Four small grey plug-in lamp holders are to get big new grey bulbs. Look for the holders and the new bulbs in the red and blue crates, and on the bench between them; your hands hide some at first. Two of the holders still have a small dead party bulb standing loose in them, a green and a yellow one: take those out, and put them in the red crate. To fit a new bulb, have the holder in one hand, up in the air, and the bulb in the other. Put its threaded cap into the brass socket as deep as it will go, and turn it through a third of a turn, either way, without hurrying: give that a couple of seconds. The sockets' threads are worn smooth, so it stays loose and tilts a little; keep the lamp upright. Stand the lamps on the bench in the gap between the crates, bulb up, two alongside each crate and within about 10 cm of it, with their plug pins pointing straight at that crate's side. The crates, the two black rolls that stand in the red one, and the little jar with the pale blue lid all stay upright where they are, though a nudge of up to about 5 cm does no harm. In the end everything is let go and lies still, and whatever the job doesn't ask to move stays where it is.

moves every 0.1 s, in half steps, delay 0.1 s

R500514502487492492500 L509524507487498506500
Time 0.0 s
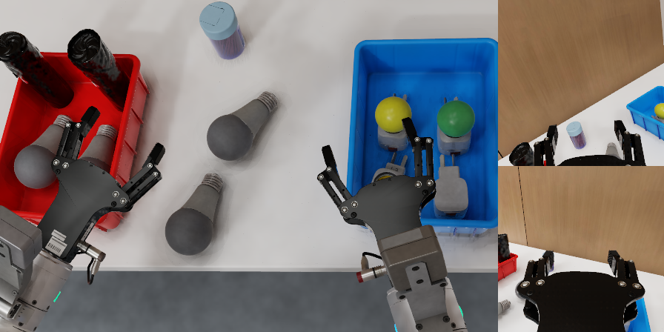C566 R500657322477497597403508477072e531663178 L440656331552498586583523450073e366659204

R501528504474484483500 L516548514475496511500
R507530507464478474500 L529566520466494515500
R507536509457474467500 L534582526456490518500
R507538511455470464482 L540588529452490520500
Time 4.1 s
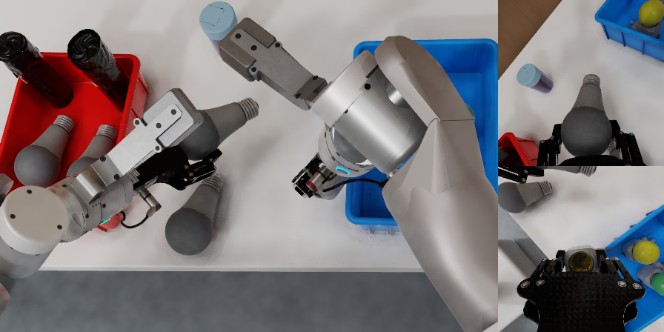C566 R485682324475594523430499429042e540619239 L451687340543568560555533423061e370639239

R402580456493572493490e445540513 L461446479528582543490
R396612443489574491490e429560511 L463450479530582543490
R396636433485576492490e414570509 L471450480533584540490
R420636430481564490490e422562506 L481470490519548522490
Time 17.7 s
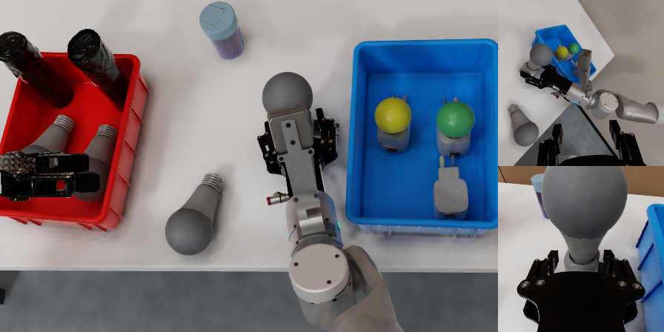C566 R476707351485538591401500484060e525645229 L435648316585550516549434444061e345622234

R504480465
R508460440496500499488 Le488474504
R508442424492502499488 Le486470504
R508420418480504499492 L494502503
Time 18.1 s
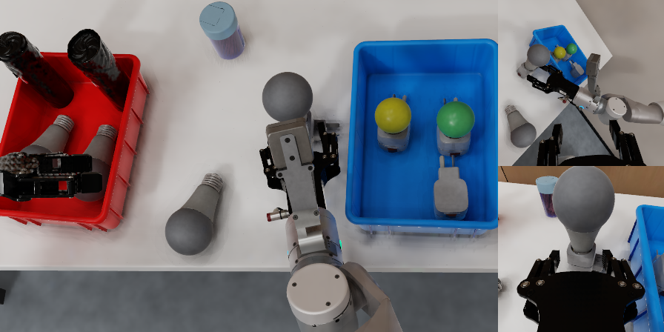C566 R477702343487541590401501485054e534643226 L436648316586549515549433444061e344621235

R508408418467508498500
R543412430466510498500e561472472 L502502498
R576434436464510499500e558474466 Le488472502
R610468443463512497500 Le488468502
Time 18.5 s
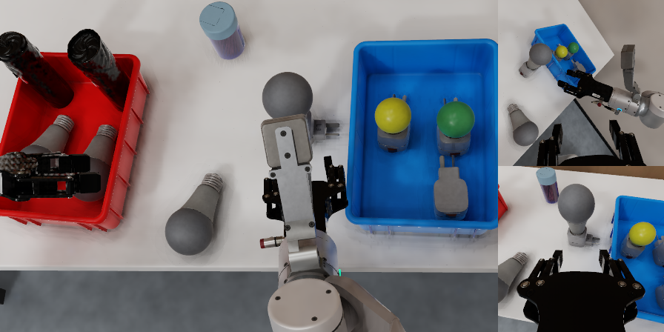C566 R484688325494563578400500492049e548638220 L436648316586550515549433444061e343619235

R613478451466510498500 L496500502
R622486458466512498500
R627488465466512498500
R613500497464514499500
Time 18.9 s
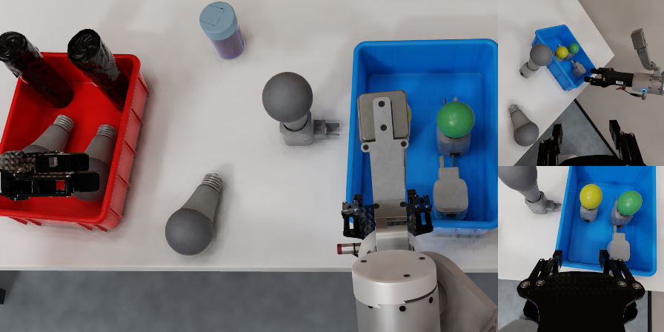C566 R506687314499582557400499499049e557631215 L435648316585550516549434443061e342616235

R603510529462516499500 Le492476501
R555524547474510501500 Le492474501
R521536554484508502500 L496500501
R498528529492502501500
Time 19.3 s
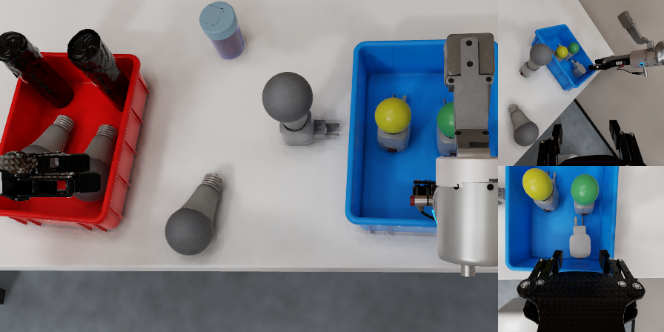C566 R522691318503593536400500507049e556627221 L435648316585550516549434443061e341613236

R497506510
hold
hold
hold
